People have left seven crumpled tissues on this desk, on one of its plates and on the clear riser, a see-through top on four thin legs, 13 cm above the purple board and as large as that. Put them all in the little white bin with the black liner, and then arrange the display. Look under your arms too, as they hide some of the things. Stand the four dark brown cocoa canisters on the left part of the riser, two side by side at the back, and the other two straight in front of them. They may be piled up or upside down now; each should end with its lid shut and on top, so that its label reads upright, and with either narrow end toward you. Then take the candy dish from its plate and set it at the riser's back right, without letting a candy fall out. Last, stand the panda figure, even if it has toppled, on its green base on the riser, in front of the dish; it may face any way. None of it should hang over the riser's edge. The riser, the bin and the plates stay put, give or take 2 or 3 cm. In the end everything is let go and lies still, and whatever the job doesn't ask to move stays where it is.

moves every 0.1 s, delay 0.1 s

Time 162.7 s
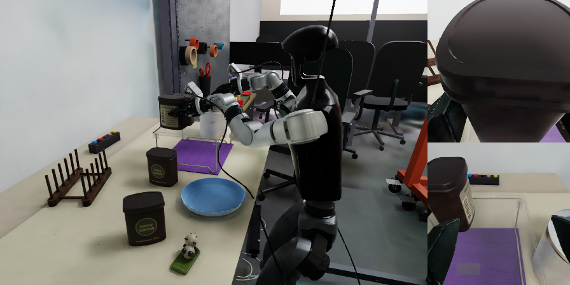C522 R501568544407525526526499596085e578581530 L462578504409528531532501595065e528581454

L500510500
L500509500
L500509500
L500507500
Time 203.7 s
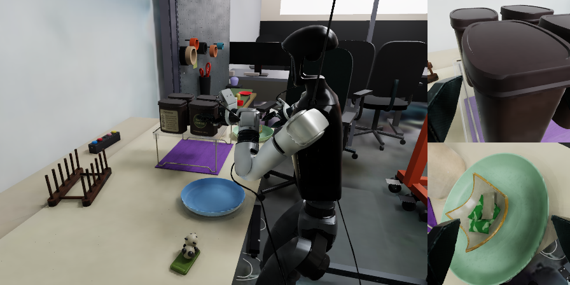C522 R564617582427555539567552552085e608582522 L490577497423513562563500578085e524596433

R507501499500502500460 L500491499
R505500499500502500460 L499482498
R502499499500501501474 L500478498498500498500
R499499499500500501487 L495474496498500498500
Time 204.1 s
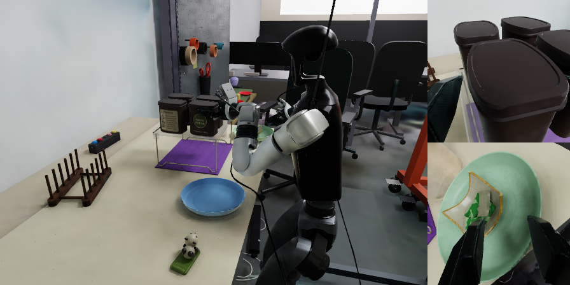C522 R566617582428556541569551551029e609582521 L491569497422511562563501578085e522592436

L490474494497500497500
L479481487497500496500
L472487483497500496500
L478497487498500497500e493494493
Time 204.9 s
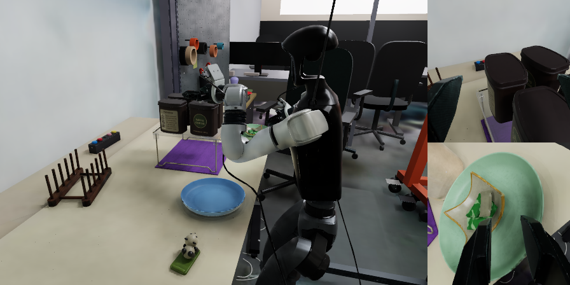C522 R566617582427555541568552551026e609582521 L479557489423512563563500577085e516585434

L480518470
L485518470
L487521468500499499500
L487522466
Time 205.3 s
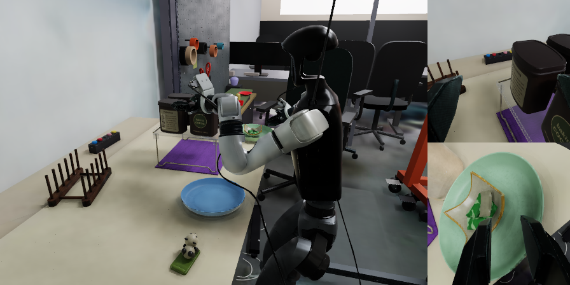C522 R566617582427555541568552551026e609583521 L471565477423515562563499578085e516588421

L492513478
L493514477
L493520472
L490525464499497500500
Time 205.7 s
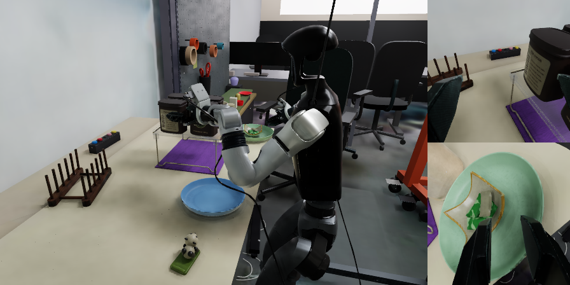C522 R566617582427555541568552551026e609583521 L469570469423515562563498578085e520592412

L494514476
L494514476
L494519471
L492525464
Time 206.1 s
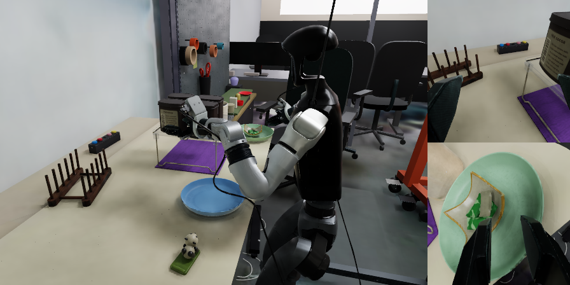C522 R566617582427555541568552551026e609583521 L467576460422515561562498579085e526595403

L494514475
L494515474
L495521469499497500500
L494527461498496499500
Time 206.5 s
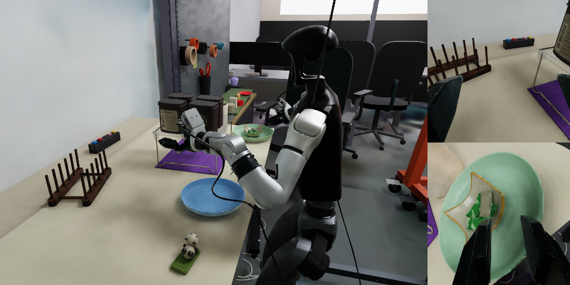C522 R566617582427555541568552551026e609583521 L465583452422514561562497579085e533597396

L495516473
L496516472
L498521468
L498527460498497499500
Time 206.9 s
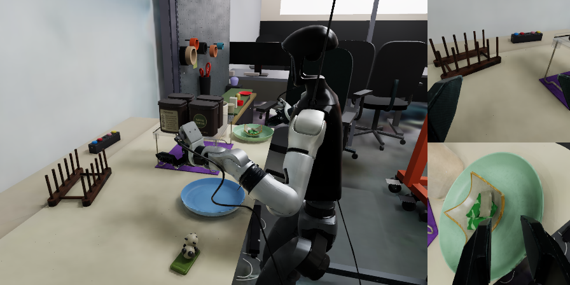C522 R566617582427555541568552551026e609583521 L464589442421514560560497580085e540598391

L498516471498497500500
L500515471498497499500
L503520467498497498500
L504525459497496497500
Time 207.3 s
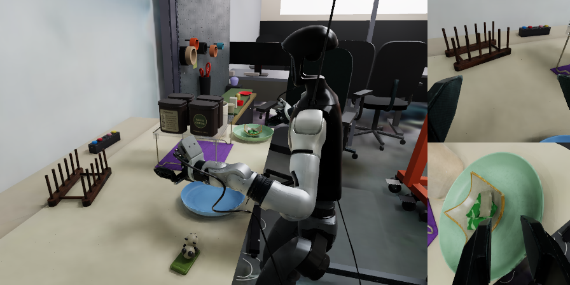C522 R566617582427555541568552551026e609583521 L464595433420514558559497581085e546598388

L502516470498497499500
L505515470498497498500
L509519466497496497500
L512523458497495496500
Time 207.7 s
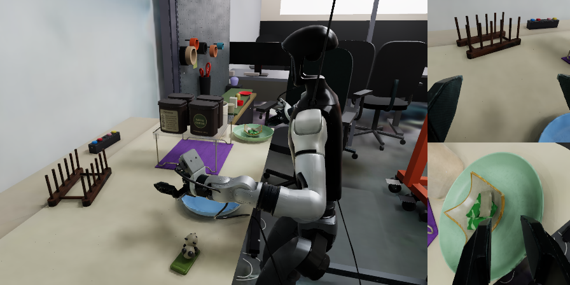C522 R566617582427555541568552551026e609583521 L467602421419517556556498583085e553597386

L508515470498497497500
L510512470498496497500
L516514466497496496500
L520517460496495495500
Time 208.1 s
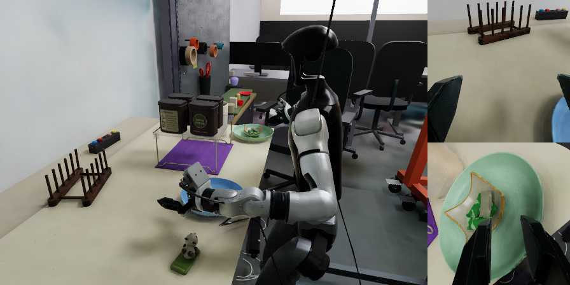C522 R566617582427555541568552551026e609583521 L470607412417520553553498585085e558596385

L514511471497496497500
L516509472497496496500
L521510468497495495500
L526512462496494494500
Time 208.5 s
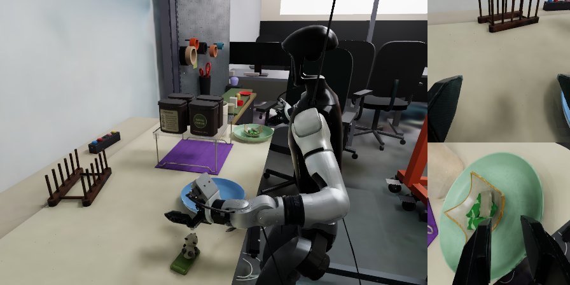C522 R566617582427555541568552551026e609583521 L475610404416524550551499586085e564594383

L526509463497494495500
L523508466497495495500
L520507470498495495500
L514505478498496496500
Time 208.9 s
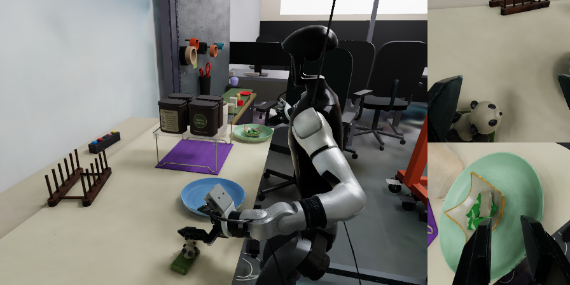C522 R566617582427555541568552551026e609583521 L483613394415529545546500589085e571591383

L513505480498496496500
L513505481498497497500
L513506481499497496500
L512505482499497496500
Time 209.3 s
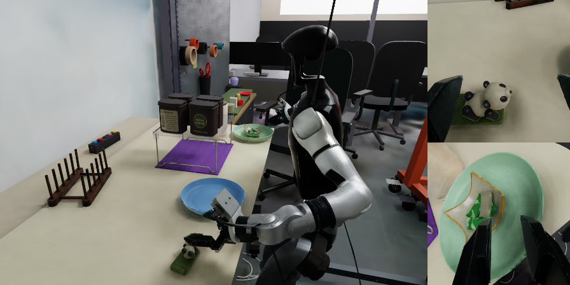C522 R566617582427555541568552551026e609583521 L486614390415531543545500589085e573590382

L511505483498497496500
L509503486499497497500
L508504487499497497500
L509504486499497497500
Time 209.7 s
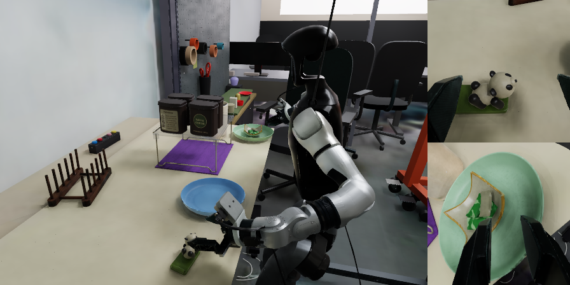C522 R566617582427555541568552551026e609583521 L488615387415532542544500590085e575589382

L511505484498497497500
L510504486498497497500
L507503488499497497500
L506503490499498497500
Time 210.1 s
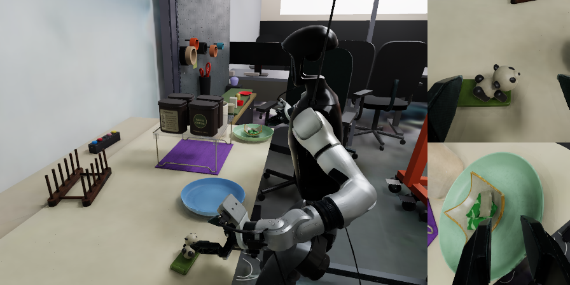C522 R566617582427555541568552551026e609583521 L489615385415533541543500590085e575589383

L506503491499498497500
L505503491499498497500
L505502491499498497500
L505502491499498497500
L505502491499498497500
L505503491499498497500
L505503491499498497500
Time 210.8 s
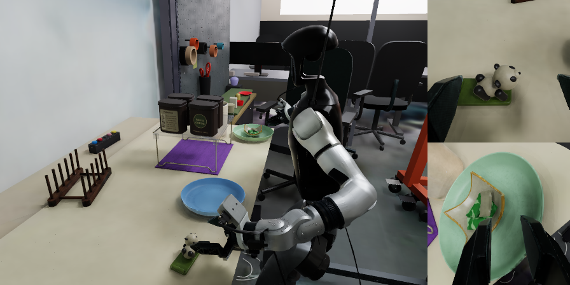C522 R566617582427555541568552551026e609583521 L490615385415533540543500590085e575589383

L504502493499498498500
L504501494
L503501494
L503501495
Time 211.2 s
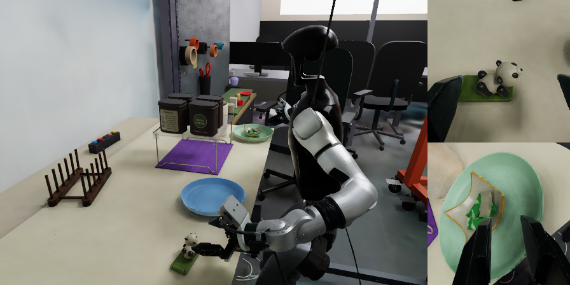C522 R566617582427555541568552551026e609583521 L490616384415534540542500591085e576588382

L503501495
L503501495
L503501495
L503501495
L503501495
L503501495
L503501495
L503501495
L503501495
L502501496
L502501498
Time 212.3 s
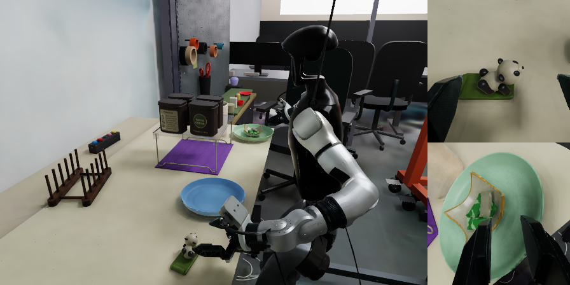C522 R566617582427555541568552551026e609583521 L491616384415535539542500591085e576588382

hold
hold
hold
hold
hold
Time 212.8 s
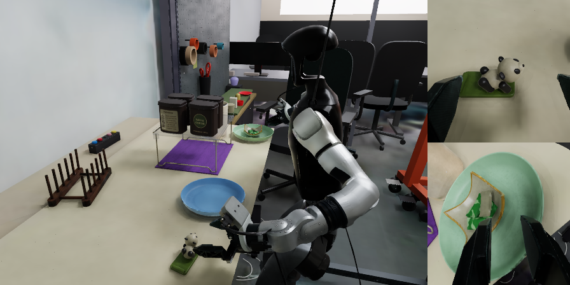C522 R566617582427555541568552551026e608583521 L491616383415535539542500591085e576588382

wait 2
R496504503
R491507506
R488511508
R489511508
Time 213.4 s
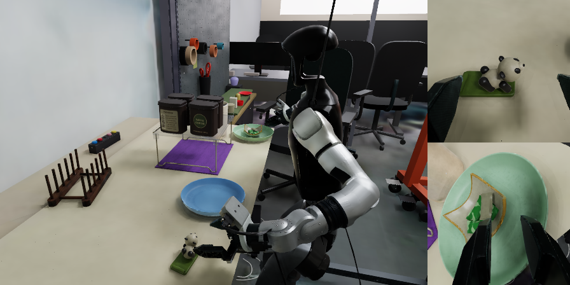C522 R563618583427555541568553551026e607583522 L491616383415535539542500591085e576588382

R491511507
R494508505
R495506504
R495505504
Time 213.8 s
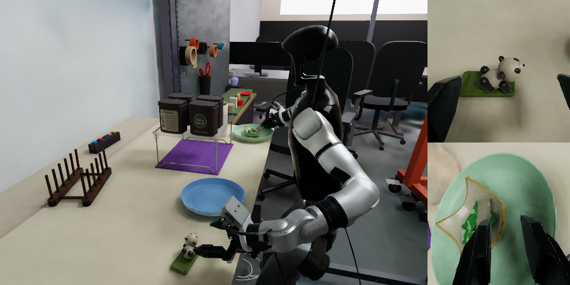C522 R560621585427555541568553551026e602584524 L491616383415535539542500591085e576588382

R494504504
R496503503
R496503503
R495503504501500499500
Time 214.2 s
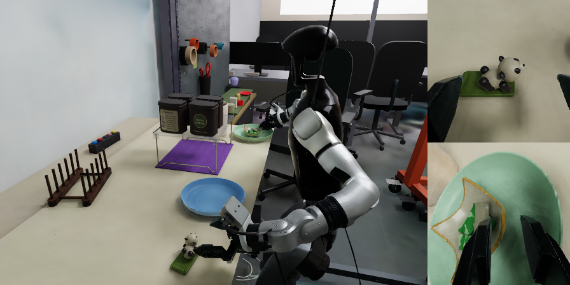C522 R558623586427555541568553551026e600584525 L491616383415535539542500591085e576588382

R496503504
R498501502501500499474
R499500501501500499474
R499499501501500499489
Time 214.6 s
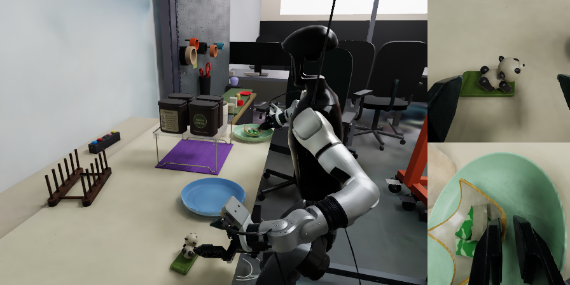C522 R557623587427555541568553551003e599584525 L491616383415535539542500591085e576588382

hold
hold
hold
hold
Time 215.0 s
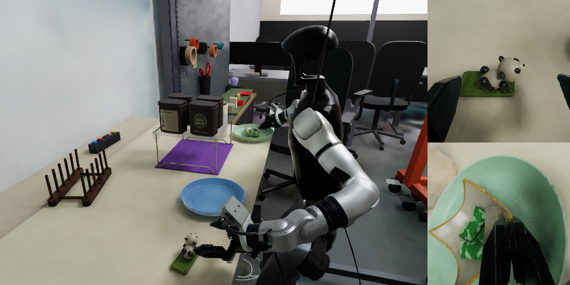C522 R557623587428555542569552551003e599584525 L491616383415535539542500591085e576588382

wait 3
R499495500
R499489500
R500483500
R498476501
R492466503502499503499
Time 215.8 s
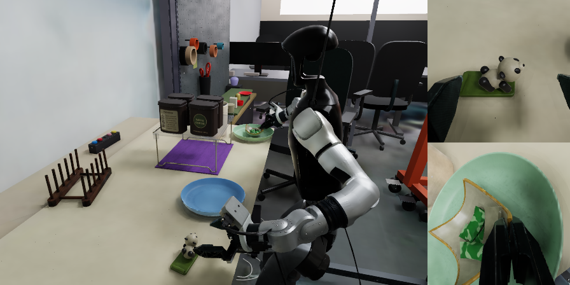C522 R558621586430558541571551549003e600583525 L491616383415535539542500591085e576588382

R489460504502500504499
R484452506502501504499
R481447506502502504499
R477444507502502505499
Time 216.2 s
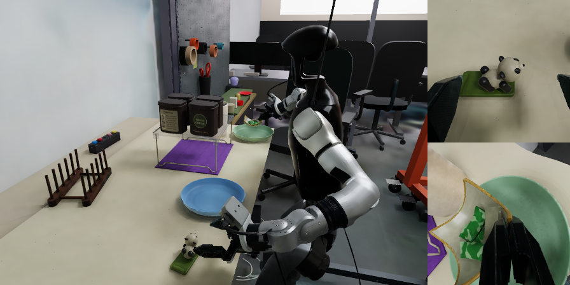C522 R554608588430557543571551549003e599579528 L491616383415535539542500591085e576588382

R476445506502502505499
R474447505502502504499
R472451504502503503499
R467457499501502503499
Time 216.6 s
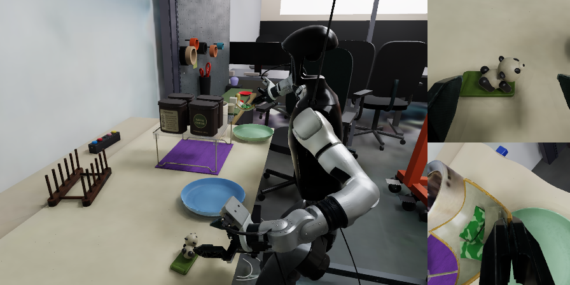C522 R546592590429554546571552548003e593573531 L491616383415535539542500591085e576588382

R463463495500502502499
R462472491
R463479490
R469488490
